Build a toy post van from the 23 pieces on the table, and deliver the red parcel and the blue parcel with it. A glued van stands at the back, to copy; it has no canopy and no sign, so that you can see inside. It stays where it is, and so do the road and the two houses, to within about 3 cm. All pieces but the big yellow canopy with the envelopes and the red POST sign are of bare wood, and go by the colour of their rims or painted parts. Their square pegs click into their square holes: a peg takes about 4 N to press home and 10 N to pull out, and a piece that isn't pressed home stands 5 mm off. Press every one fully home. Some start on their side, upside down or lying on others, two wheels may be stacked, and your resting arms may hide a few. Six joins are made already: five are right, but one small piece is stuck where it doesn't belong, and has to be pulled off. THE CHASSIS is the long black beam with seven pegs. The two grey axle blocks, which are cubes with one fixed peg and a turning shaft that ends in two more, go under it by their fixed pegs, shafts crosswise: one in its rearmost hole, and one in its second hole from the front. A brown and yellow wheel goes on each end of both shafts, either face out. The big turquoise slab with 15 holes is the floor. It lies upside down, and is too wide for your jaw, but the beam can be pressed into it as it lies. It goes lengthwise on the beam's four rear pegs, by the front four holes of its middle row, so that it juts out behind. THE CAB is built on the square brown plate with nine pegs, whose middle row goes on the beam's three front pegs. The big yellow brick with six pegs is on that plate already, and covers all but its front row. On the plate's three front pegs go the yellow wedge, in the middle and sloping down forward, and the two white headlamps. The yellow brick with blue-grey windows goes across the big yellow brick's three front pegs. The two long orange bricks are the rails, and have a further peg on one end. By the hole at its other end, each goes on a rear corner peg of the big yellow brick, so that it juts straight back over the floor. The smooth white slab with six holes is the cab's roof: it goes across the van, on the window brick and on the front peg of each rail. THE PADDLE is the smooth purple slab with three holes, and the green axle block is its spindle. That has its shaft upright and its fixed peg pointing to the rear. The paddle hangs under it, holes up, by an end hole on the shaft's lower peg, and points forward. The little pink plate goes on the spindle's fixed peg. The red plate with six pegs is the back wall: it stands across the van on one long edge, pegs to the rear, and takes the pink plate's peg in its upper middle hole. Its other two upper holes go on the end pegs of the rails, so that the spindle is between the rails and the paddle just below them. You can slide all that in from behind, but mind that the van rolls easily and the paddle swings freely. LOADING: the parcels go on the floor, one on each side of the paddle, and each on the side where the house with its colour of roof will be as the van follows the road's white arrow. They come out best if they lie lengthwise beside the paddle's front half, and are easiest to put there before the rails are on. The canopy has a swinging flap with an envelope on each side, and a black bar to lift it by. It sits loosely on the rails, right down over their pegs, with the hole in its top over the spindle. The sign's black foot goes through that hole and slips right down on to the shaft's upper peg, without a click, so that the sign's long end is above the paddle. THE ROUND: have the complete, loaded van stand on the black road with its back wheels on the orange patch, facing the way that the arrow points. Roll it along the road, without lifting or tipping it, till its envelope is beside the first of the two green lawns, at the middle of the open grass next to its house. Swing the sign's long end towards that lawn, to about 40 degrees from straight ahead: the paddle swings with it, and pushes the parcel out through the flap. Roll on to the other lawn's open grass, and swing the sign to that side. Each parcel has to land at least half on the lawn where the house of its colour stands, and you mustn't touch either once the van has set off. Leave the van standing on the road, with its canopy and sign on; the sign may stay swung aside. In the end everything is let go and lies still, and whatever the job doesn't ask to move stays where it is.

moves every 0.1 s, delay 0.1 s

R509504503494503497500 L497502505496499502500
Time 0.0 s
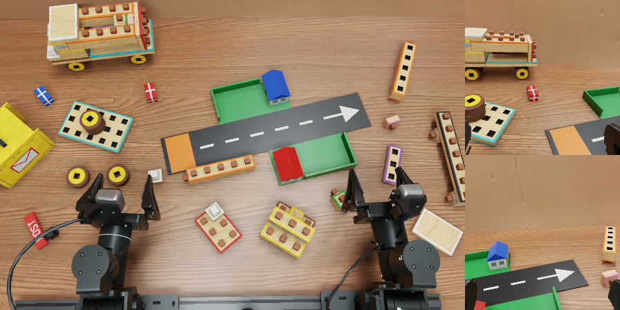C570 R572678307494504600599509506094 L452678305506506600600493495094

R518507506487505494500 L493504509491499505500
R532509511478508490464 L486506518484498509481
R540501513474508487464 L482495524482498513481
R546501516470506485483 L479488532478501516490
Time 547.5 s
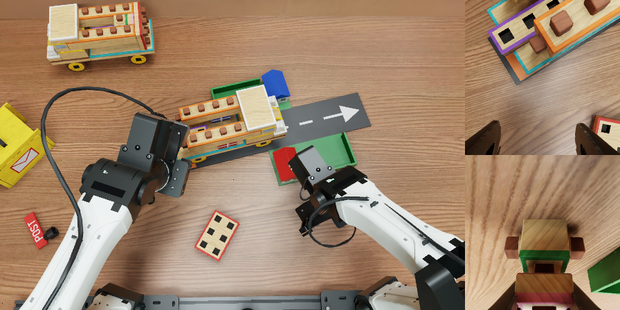C570 R567712300544587524452500588031 L474684310514591540595499469054

R500503499
R500502500
hold
hold
hold
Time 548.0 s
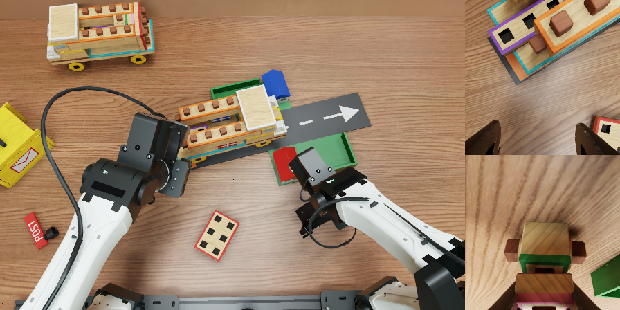C570 R567713299544587524452501588031 L474684310514591540595499469054

hold
hold
R500501500501501501490
R500502499502501501490
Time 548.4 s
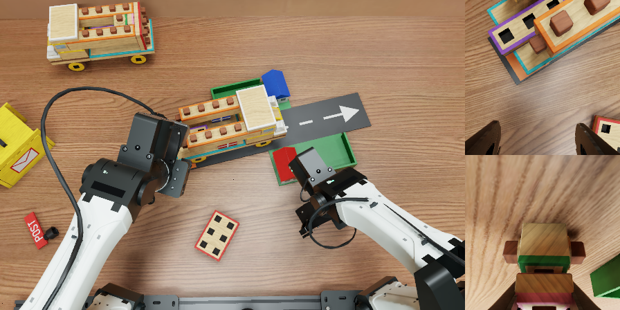C570 R567713299544587524452500588031 L474684310514591540595499469054

R500508496500501502490
R500513493498501502490
R500515490496501502490
R501518487494501501490
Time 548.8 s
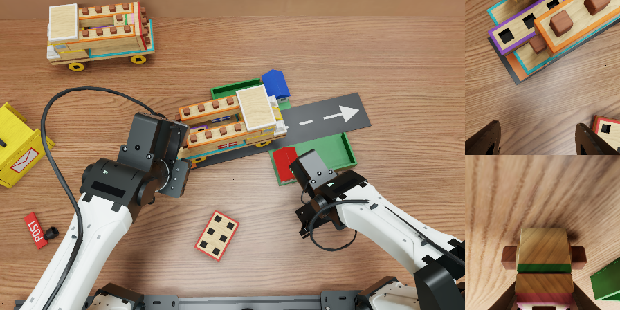C570 R568714299543587525452498588031 L474684310514591540595499469054

R501518486493501501490
R501518486493501501490
R501518487493501501490
R500518487493501501490
R500517487493501501490
R501513491495501501490
R501508494497501501490
R501506496498501500490
R501503499499501500490
R501503499
R501503499
R500503498
R500503498
R500503498
R500503498
R500503498
R500503498
R500503498
R500503498
R500503498
R500503498
R500503498
R500503499
R500502500500500500490
R500502500500500500532
R500502500500500500532
R500501499500500500526
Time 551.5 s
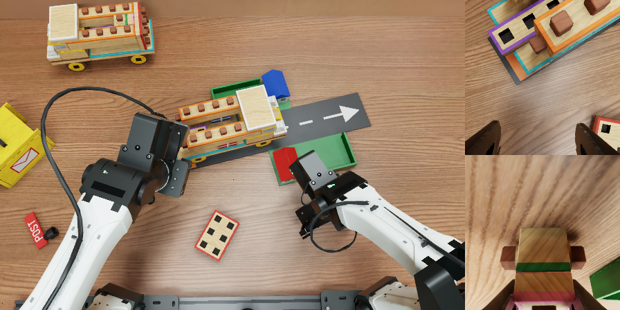C570 R568715299543586526451498587060 L474684310514591540595499469054

hold
hold
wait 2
R496493498 L504490496496502501500
R493486496 L508479492492503502500
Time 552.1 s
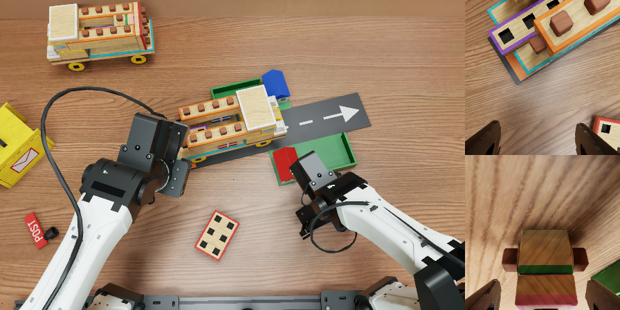C570 R568715299543587526451498587061 L473684309513592538595499469054

R490479496 L520471487483506504533
R484473502504501503500 L532469486478508504533
R484471508508507507500 L540487482471508507516
R487473509510512510500 L543503479468508509500
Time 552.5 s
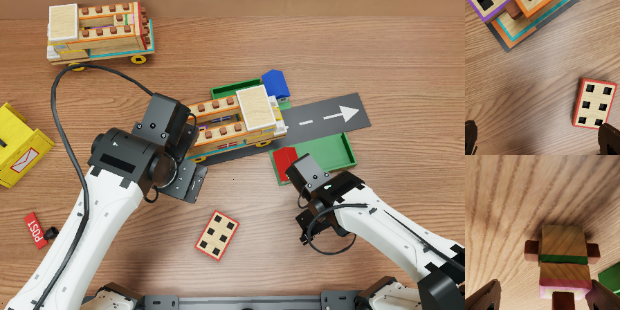C570 R566710296545587522452503588062 L479676302507599511592498462086

R493472514516528517500 L544525476467506512500
R498470518520541524500 L543539475468505513500
R502468522523552530500 L538551476472504514500
R502468522523557533500 L534558478476503514500
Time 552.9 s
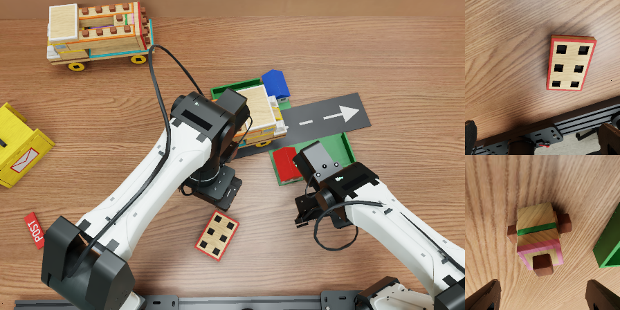C570 R567704300536590522485482597062 L491689293489596473589497454086

R501468521523559534500 L526557481482502512500
R501467521522561535500 L519556484487501509500
R501466521521561536500 L509542486492500506500
R501465522521562537500 L502529485494499504500
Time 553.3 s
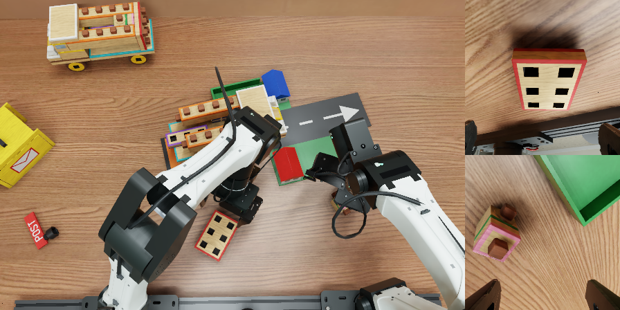C570 R570696306522594524550468580062 L498707289478589460588500452086

R501465522520561538500 L501515489496499503500
R501464523520561539500 L501508491497499502500
R499465524519554535500 L502506493497500502500
R498467522517546531500 L502505493497500502500
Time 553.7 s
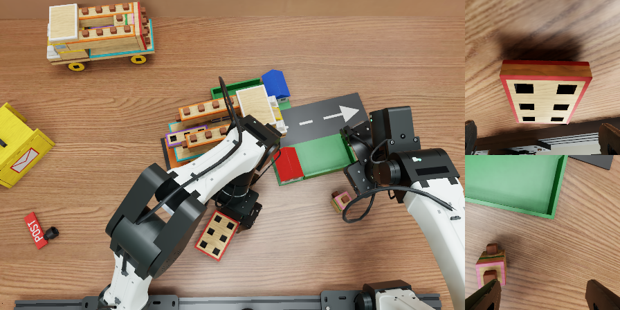C570 R573690312508594532594482530062 L497710287478588459588500453086

R496473515512530522500 L502505494
R496478511508518514500 L502505494
R496481509507509508500 L501504495
R497482508506505505500 L500503497
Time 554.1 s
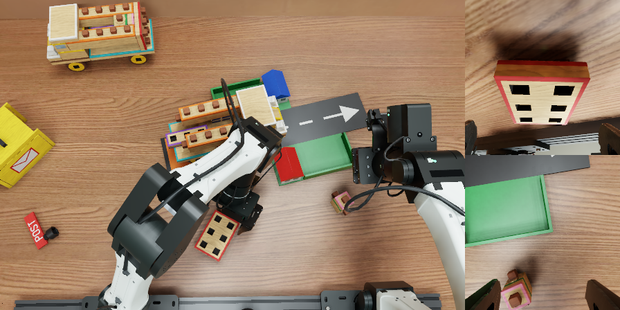C570 R572687314501593536600497505062 L498711286477588458588500452086

R498483508506504503500 L500501498
R499483508506503502500
R500486506505502501500
R500491503503501501500
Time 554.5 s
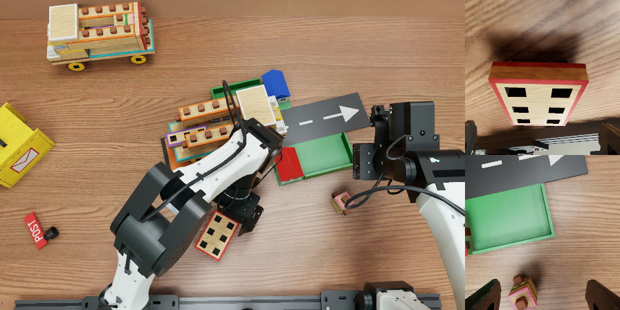C570 R572684315500592539600499502062 L498711286477587457588500453086

R500496502
hold
hold
hold
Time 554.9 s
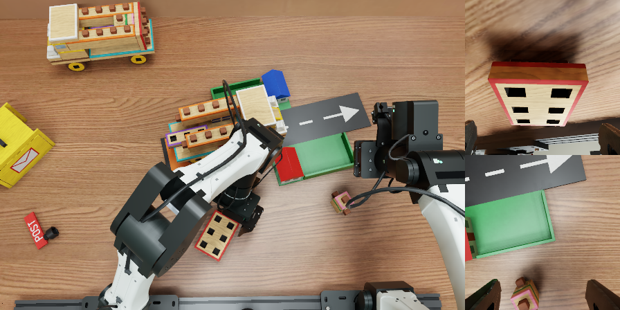C570 R572683316500591541600499502062 L498711286477587457588500453086

hold
L497506495
L495511491500501500500
L496511492
L499509495
L501508498503500497500
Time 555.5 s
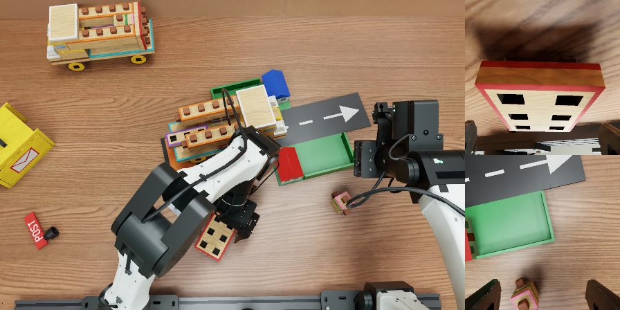C570 R572683316500591541600499501062 L496715282474586455588501452086

L501507498503500497500
L501505498503500497500
L502502500503500497500
L502502500503500497500
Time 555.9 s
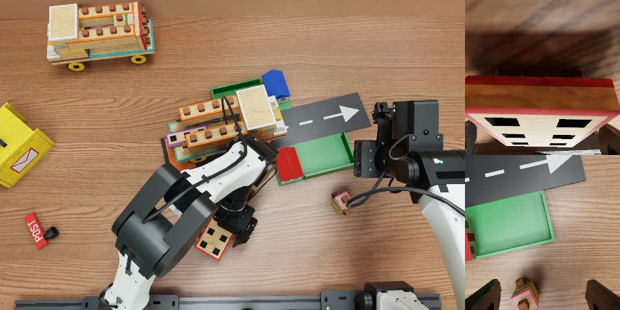C570 R572683316500591541600499501062 L495718280474585455587501451086

L502503501503500497500
L502503500503500497500
L502501501503500497500
L503499502503500497500
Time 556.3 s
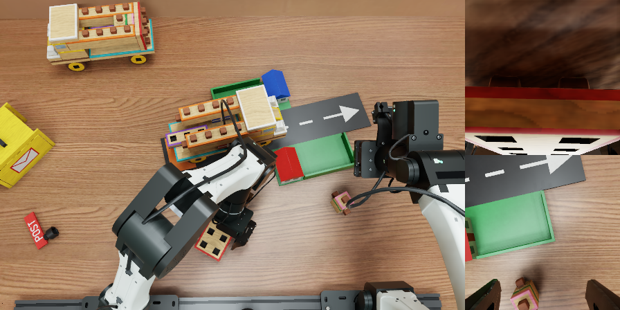C570 R572683316500591541600499501062 L494720279474585455587501451086

L504498504503499497500
L504497504503499497500
L504497504503500497500
L503497503503500497500
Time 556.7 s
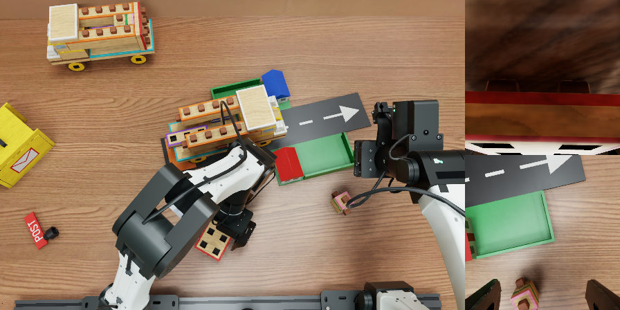C570 R572683316500591541600499501062 L494721280475586455587501452086

L502496503503500498500
L502496502
L501498501
hold
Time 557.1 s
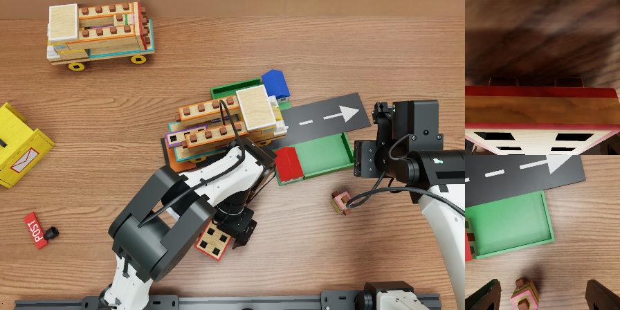C570 R572683316500591541600499501062 L495720280476587457588500452086

hold
L500500501500500500460
L500500501500500500460
L500500501500500500460
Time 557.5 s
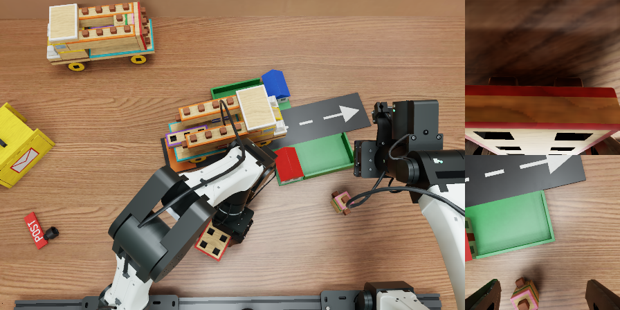C570 R572683316500591541600499501062 L495720280476587457588500452063

L500500501500500500460
L500500501500500500460
L500500501500500500460
hold
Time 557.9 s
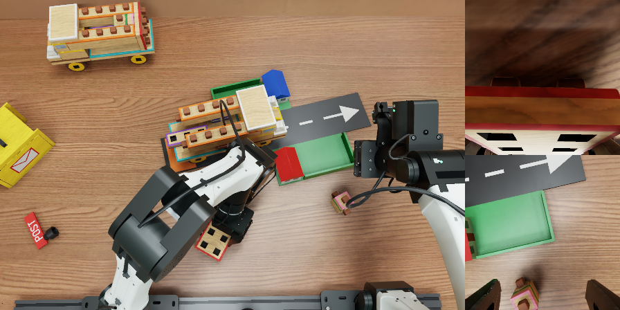C570 R572683316500591541600499501062 L495720280476587457588500452063

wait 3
R493496494498498508500 L500493501
R486492488495497517500 L500486501
R475487480491495531533 L506474504499502491490
R465483477490494541533 L513464510500504482490
R457480475492493549516 L523458516500509467490
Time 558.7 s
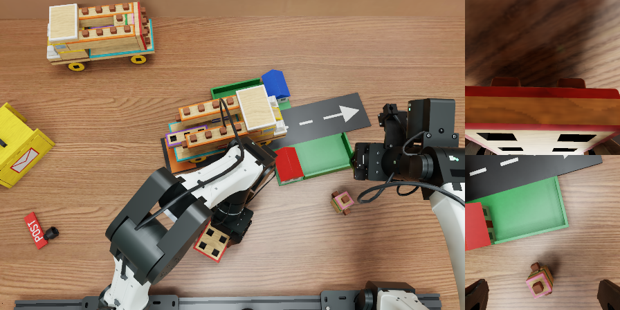C570 R569680310479593532598522500093 L495714280479588457587496450063

R452477475494494553500 L528458519500513457490
R450473475496496556500 L532459519502517450490
R450473473497497557500 L535459519504521447490
R452475471497499558500 L537457519509523445490
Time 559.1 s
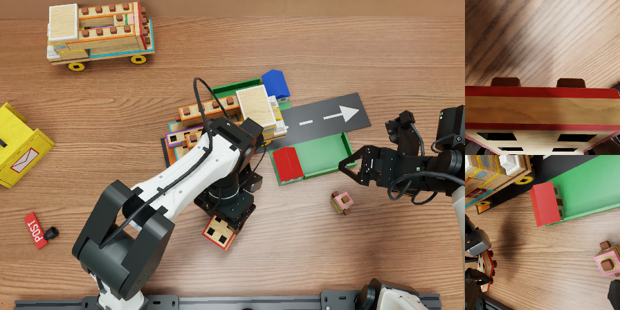C570 R559674303436572526574567497093 L502702286513590459572462441063

R454473471499502558500 L539456520513525444490
R460472476502504550500 L539454519518525444490
R465473481502504542500 L538452518521526444490
R471479489499503530500 L536450517525525445490
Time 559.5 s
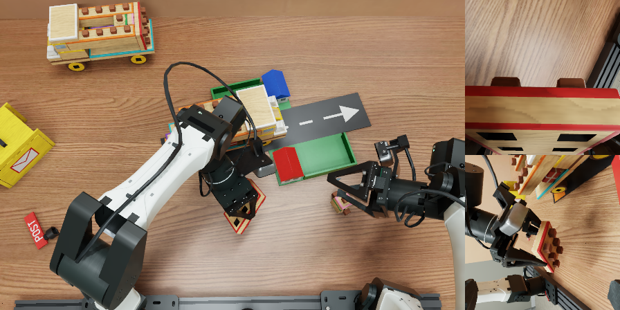C570 R548669298412534532537593501093 L513692293550579465531445422063

R473487490492501522500 L535450516528525446490
R477496489484499517500 L533449515531524447490
R480504489479499513500 L530451512533523449490
R487509490480500510500 L524457507529520456490
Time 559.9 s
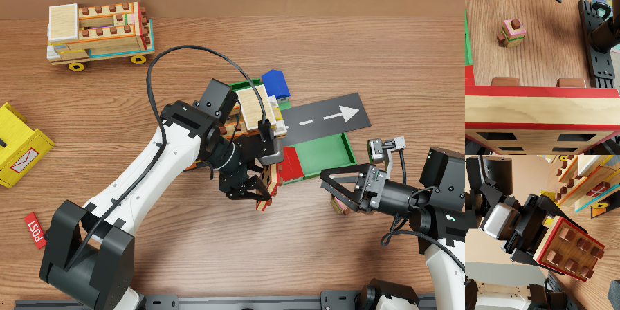C570 R542664298408520534523597508093 L524678302579555473487472405063

R492509490484500507500 L518463502524517463490
R495509491487500504500 L510475497513512475490
R496509493492499503500 L503485494505507485490
R496509493494499502500 L499492494501504492490
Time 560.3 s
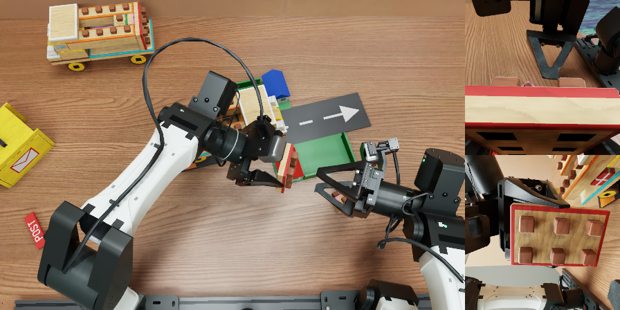C570 R540664298407519533519598498093 L529671303588538472470497405063

R496509493495499502500 L498495496500503494490
R497506495497499501500 L498495497500502495490
R498503497 L498495497499502496490
R499502498 L498497497499501497490
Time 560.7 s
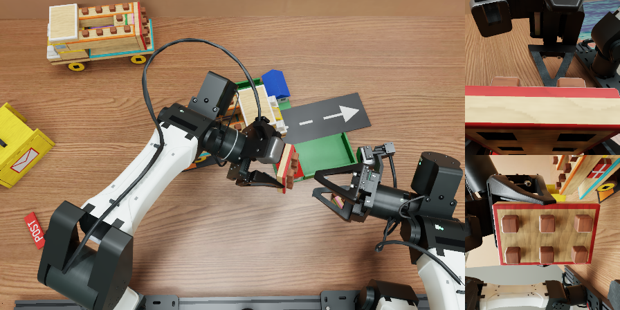C570 R540666296407519532518598494093 L529670303589535470469499405063

R499501499 L499498498
R500500499 L499499498
hold
hold
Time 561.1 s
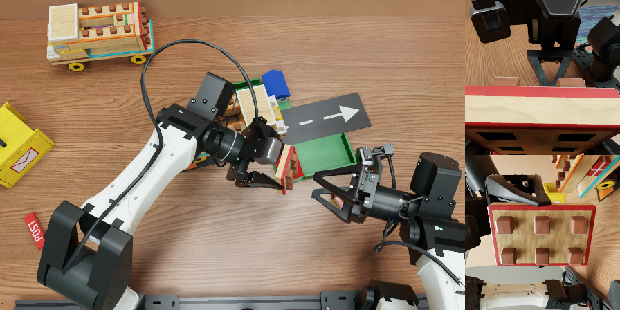C570 R539666296407519531518598494093 L529669302589533469468499405063

hold
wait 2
R491500502500499500500
R484500504501499501500
R486502503497500501500
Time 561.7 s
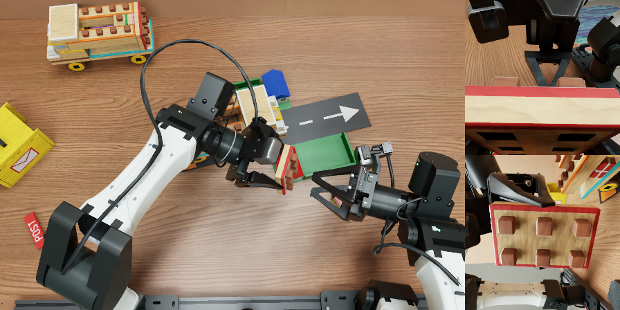C570 R537665296406517529518598504093 L529669302589533469468499405063

R489507504490503502500
R490507507491503501500
R490506508492504501500
R491506508493504500500
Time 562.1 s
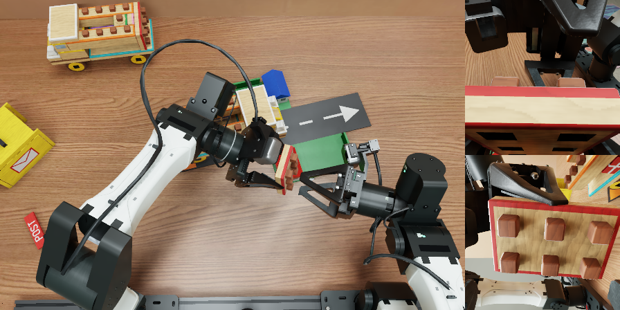C570 R532665297405516528517599501093 L529669302589533469468499405063

R494507508493504500500
R495507508494504500500
R495506508495504500500
R493506508496504500500
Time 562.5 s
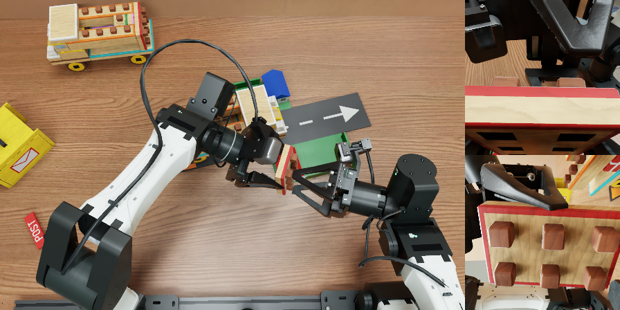C570 R530666297405516528516599498093 L529669302589533469468499405063

R495505508496504499500
R498505507496504499500
R500504506497503499500
R501503505497503499500
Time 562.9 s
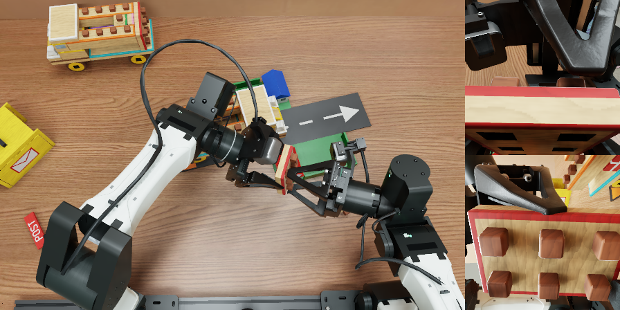C570 R528667298406517528517599497093 L529669302589533469468499405063

R500503505498503500500
R500502505498503500500
R500502504
R501502502
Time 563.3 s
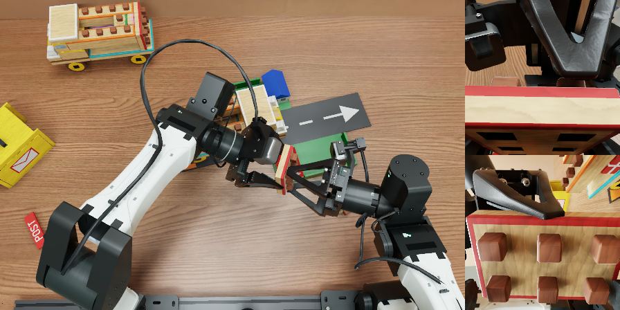C570 R528667299406517530517598495093 L529669302589533470468499405063

hold
hold
R500501500500500500460
R500500500500499500460
